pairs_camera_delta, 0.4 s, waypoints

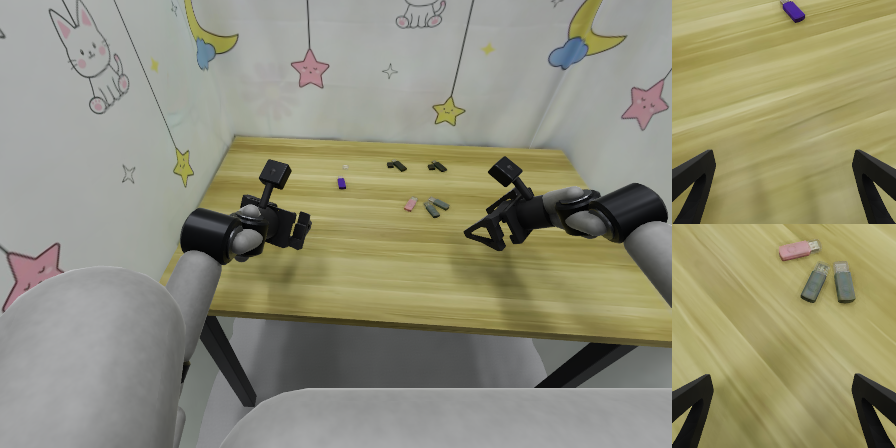R 293 -4 669, -51 14 85, 71 -50 50, 89. L -97 -10 669, 32 -8 94, 91 29 -29, 89. Base. Camera 555, 0 -70 -72

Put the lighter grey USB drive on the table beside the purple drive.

R: position x=+0 y=+0 z=+0 grip=-1 | L: position x=+0 y=+0 z=+0 rotation rx=-0.1 ry=+0.1 rz=+0.0 | base forward=+20 left=+4 turn_left=+0.0
